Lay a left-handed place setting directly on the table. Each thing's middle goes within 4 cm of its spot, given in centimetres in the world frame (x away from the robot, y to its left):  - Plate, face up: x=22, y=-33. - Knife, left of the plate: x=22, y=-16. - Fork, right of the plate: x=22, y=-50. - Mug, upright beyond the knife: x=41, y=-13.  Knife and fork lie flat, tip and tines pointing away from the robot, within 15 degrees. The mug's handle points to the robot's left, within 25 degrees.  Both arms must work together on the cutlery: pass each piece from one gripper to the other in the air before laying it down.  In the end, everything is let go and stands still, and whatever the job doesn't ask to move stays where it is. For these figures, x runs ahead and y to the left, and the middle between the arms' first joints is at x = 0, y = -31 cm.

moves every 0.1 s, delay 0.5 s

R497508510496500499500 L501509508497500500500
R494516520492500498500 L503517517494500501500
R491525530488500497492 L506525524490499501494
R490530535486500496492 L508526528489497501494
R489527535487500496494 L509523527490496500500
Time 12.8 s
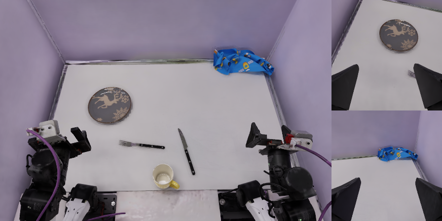C558 R576653332509486599600505492092 L413670333484524596597487520091

R493514524494500498500 L503512519495494500500
R485512515494497502487 L503509513495489498500
R478514508493494505487 L507508509494485497500
R475513505493494506491 L510507507494485496500
R473518500490494508489 L508508504491482496494
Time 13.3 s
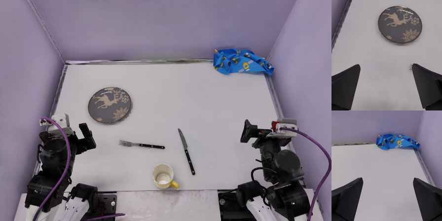C558 R573664343508505600600498492085 L417681340486540591598493518086

R472520493488494509490 L504505502492479495494
R475516490489495509493 L502501501494480495500
R476516486489496509500 L506504501494481495500
R475515483488496508500 L506506500493481495500
R475512482489496508500 L507504500493482495500
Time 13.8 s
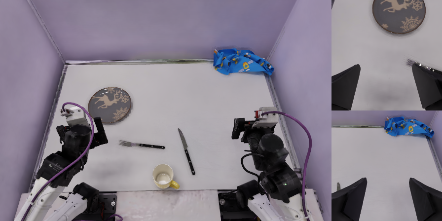C558 R563672348498520598600498502069 L423690344480554582596496526085

R476512478488496506500 L508504500493483494495
R479513476488497504500 L508505500493483494495
R478514472487496503500 L509506499493484493500
R482514469488497501500 L512506500493485492500
R485513467490497499500 L514507499492486491500
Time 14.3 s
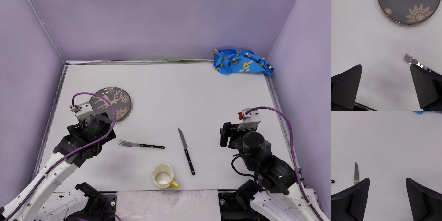C558 R550683343482537591598506517062 L428696345469567568589496545081

R487512466491497498500 L515507499492486491500
R495506476494501499500 L511503498494489493500
R498503476497501497500 L511505498494489493494
R499501472500498496500 L512506499493488492494
R497500468501495495500 L514507500492487491495
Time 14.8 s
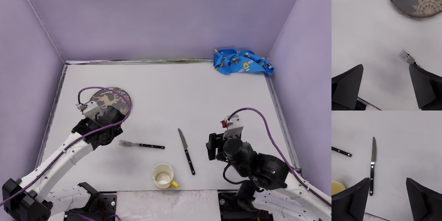C558 R538692331470554579595509529062 L433702347463577552580498560076

R501498473503496496500 L518511501490485489500
R505496482505500497500 L520514500489482487500
R508493493505503499500 L522516501488480485495
R508490501505505501500 L523518501487479484495
R508488509505506503500 L524517501488479482493
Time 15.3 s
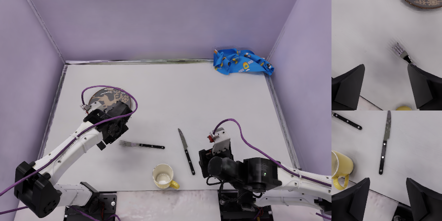C558 R531697316464564568590505543062 L439707348465585540572497570071

R507488509505505503500 L526517502489479482500
R506489509505504503500 L528516504491479480495
R505489508505504503500 L530516506492479480500
R504490507504503503500 L530515507493479480495
R503492505503502502500 L527515506494480481500
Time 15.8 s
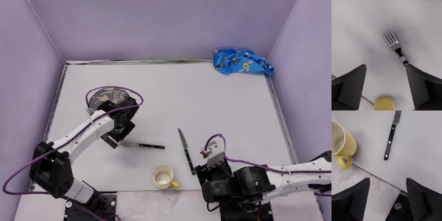C558 R530700309466566566589499547062 L448717348473595518555500583065

R502496503 L521512504494484485500
L516512501495486487500
L512510500495488489500
L510510499495489491500
L508508499495490493500
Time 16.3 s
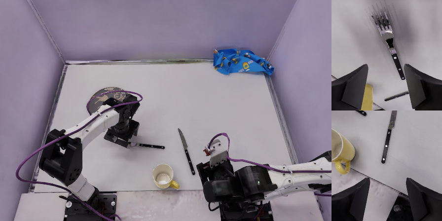C558 R532697311466563570590500543062 L458725350493600504535499594058

L506508499496491494500
L505507498496492494500
L504507498496492494500
L504507499496493495500
L502505499497494497500
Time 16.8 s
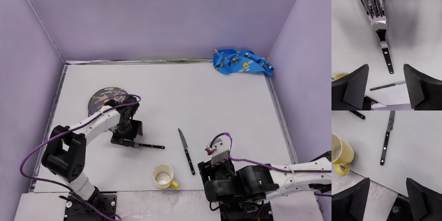C558 R532697312467562571590500543062 L464729352506600500522498597058

L499504498497496498500
L497502497497497499500
L496501496497498500500
L495501495497498501500
L495501495497498501500
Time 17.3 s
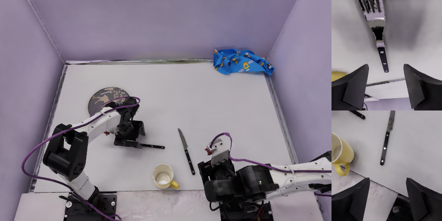C558 R532697312467562571590500543062 L467731352513599499516498599058

L495501495497498501500
L496501495497498501500
L497500495
L498500495
L499500497
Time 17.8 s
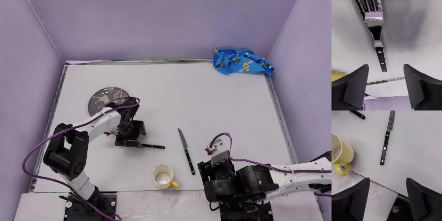C558 R532697312467562571590499543062 L467731353514599500514498599058

hold
hold
hold
hold
L501502500500500500486
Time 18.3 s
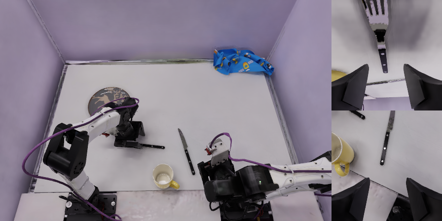C558 R532697312467562571590499543062 L466732351514599497512501599058

L502505499500500500486
L503507498500499500490
L504509497
L506509499502499499500
L506509502
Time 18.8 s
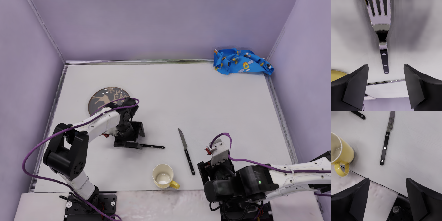C558 R532697312467562571590499543062 L466732351513599497512501599054

L506509504503500499500
L507509505503501499500
L507508505503501499500
L506510504
L506510503
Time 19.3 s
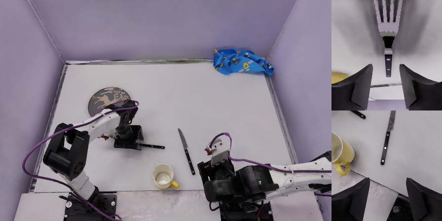C558 R532697312467562571590500543062 L465735349512599495510504599044

L506511503
L506510503
L506510503
L506510504
L505512503
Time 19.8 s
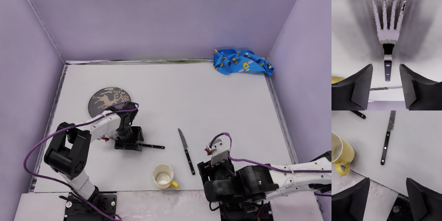C558 R532697312467562571590500543062 L465737350513599496509503600044

L500500500500500500500
L500500500
hold
hold
L500500499500501501460
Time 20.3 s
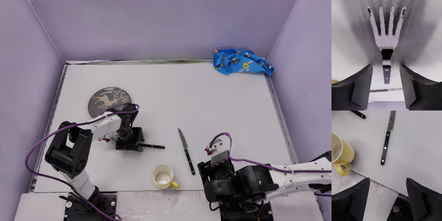C558 R532697312467562571590500543062 L466739350515599497509501600044

L500500498500501501460
L500501499500501501469
L500501500500500501488
L500501502501500500488
L500500502501500500488
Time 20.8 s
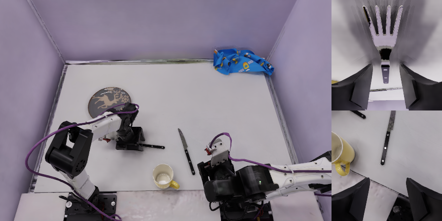C558 R532697312467562571590500543062 L466739350515599497509501600031

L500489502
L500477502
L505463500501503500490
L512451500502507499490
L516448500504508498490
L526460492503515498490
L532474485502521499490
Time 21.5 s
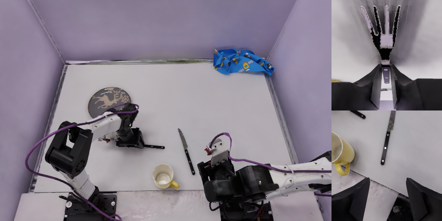C558 R532697312467562571590500543062 L465739349514599495509504600013

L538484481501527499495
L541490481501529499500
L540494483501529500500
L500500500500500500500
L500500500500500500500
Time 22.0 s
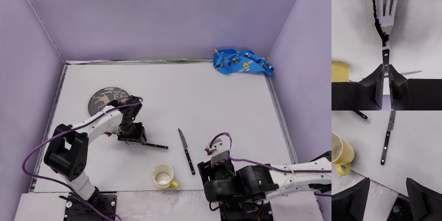C558 R532697312467562571590500543062 L472726348514599495518502598000

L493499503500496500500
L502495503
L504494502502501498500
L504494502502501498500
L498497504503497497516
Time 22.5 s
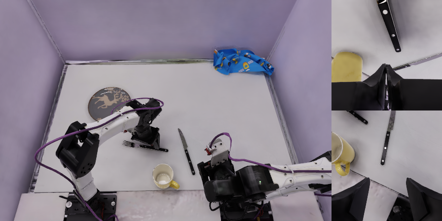C558 R532697312467562571590500543062 L482726343510599490539505592000

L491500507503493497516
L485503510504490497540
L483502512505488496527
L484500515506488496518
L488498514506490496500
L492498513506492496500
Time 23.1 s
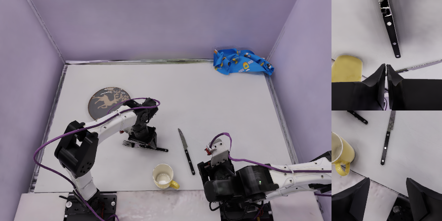C558 R532697312467562571590500543062 L480727343510599490537506593015

L495498511505494496500
L495498510505495497513
L494497510505495497513
L492498510505494497509
L491498510505493497500
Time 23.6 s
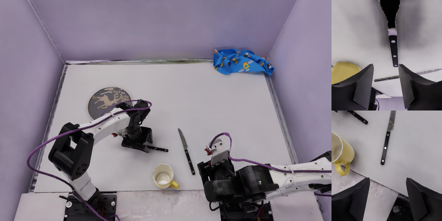C558 R532697312467562571590500543062 L474730345512599492526504596041

L493497509505495497500
L497496508504496497500
L499495507504498497500
L499495506504498498500
L499495506504498498500
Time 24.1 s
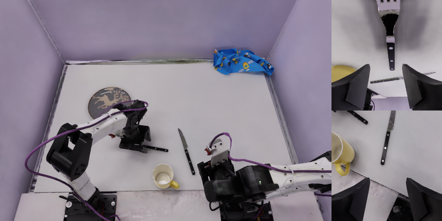C558 R532697312467562571590500543062 L472731346513599494521503598054

L499495506504498498500
L499495505503498498500
L499497504
L499499502
hold
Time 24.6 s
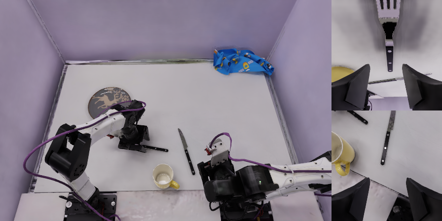C558 R532697312467562571590500543062 L471731347513599495519502598054

hold
hold
L500504499500500500490
L500507499500500500490
L500509499500500500493
